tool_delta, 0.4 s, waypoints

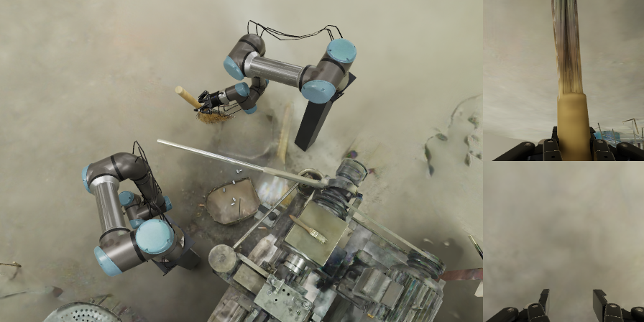R -503 2242 456, 22 97 6, 6 -7 100, 52. L -251 2030 974, -86 50 -10, 16 8 -98, 31. Camera 2389, 0 95 31, 100 0 0

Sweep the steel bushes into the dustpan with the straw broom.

R500500500500500500501 L510450498508500498469
